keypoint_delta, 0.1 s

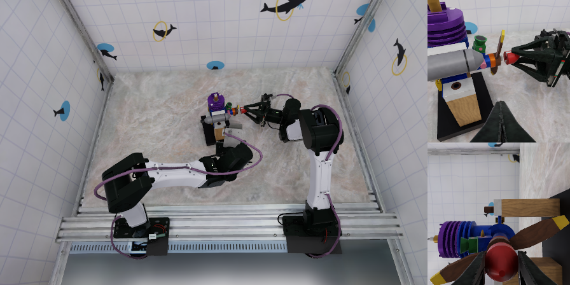R 97 832 620, -96 -1 29, -2 100 -1, 27. L 37 766 464, 14 29 95, 99 -1 -14, 0. Camera 945, -4 87 49, 100 4 0

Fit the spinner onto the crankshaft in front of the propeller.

R494500497500507503501493503 L500500500499500500499500500
